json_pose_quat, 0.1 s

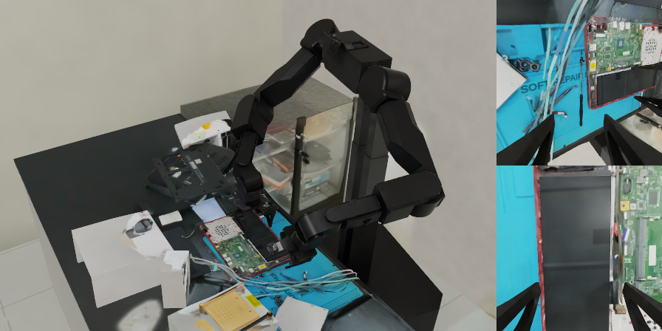R 406 182 51, -5 34 -94, 99 14 0, 87. L 404 425 148, 17 -43 -89, 7 -89 44, 51. Camera 915 1483 1259, -28 -78 -56, -94 34 0
{"right": {"position": [0.406, 0.182, 0.051], "rotation": [0.134, -0.646, -0.743, -0.114], "gripper": 0.087}, "left": {"position": [0.404, 0.425, 0.148], "rotation": [0.225, 0.970, 0.055, 0.077], "gripper": 0.051}}

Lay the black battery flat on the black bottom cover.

{"right": {"position": [0.404, 0.190, 0.047], "rotation": [0.134, -0.645, -0.743, -0.115], "gripper": 0.089}, "left": {"gripper": 0.052}}
